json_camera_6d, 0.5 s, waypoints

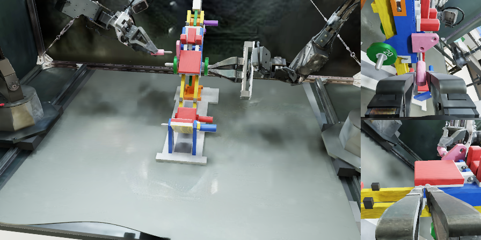R 85 -137 931, -99 -7 9, 9 -98 18, 0. L -71 -192 965, 83 53 -17, -8 -19 -98, 13. Camera 587, 0 -83 -56
{"right": {"position": [0.085, -0.137, 0.931], "rotation": [-0.078, -0.184, -0.980, 0.089, -0.980, 0.177], "gripper": 0.000}, "left": {"position": [-0.071, -0.192, 0.965], "rotation": [0.551, -0.827, 0.113, -0.082, -0.189, -0.979], "gripper": 0.013}}

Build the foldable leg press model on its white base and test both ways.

{"right": {"position": [0.099, -0.133, 0.929], "rotation": [-0.083, -0.183, -0.980, 0.081, -0.981, 0.176], "gripper": 0.000}, "left": {"position": [-0.071, -0.191, 0.964], "rotation": [0.559, -0.822, 0.110, -0.087, -0.190, -0.978], "gripper": 0.000}}
